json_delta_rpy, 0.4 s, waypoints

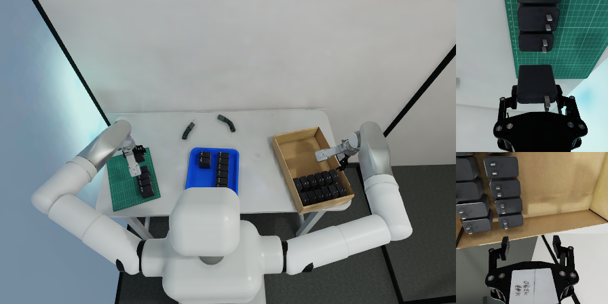R 454 -517 168, 21 2 -98, 95 24 21, 69. L 498 386 133, 24 9 -97, -34 94 0, 56. Camera -164 -40 1218, 53 0 -85, 0 -100 0

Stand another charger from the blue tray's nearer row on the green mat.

{"right": {"position": {"x": 0.0, "y": 0.0, "z": 0.1}, "grip": 1.00}, "left": {"position": {"x": 0.9, "y": 1.0, "z": -28.7}, "rotation": {"roll": 0.2, "pitch": 0.1, "yaw": 0.1}, "grip": 0.60}}
